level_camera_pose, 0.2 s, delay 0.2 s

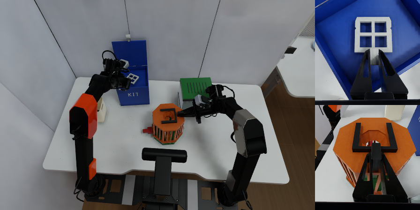R 112 747 441, -97 25 -8, -9 -1 100, 12. L -155 760 651, 33 71 62, 89 -1 -46, 11. Camera 933, 0 84 55, 100 0 0
R528687360403525492491499600012 L461690413533571562589499454011

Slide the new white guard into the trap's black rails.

R528688360404526492492500600000 L466683402547568556577500437000
